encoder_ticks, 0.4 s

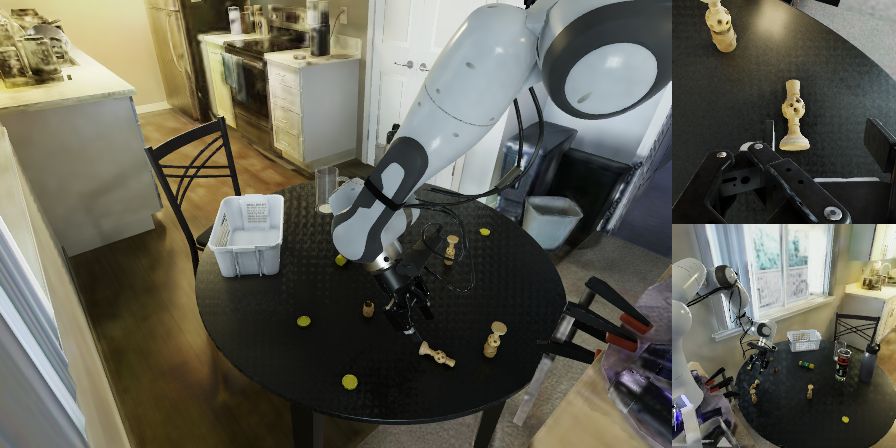R joints 39 68 -17 -91 24 116 -11, 407 180 92, -60 -18 -78, -33 94 3, 70. Camera 90 678 722, 65 -52 -55, -63 -78 1
2489,2821,1855,1009,2324,3369,1921,70

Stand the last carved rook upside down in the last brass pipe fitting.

2481,2881,1853,1066,2319,3360,1943,69
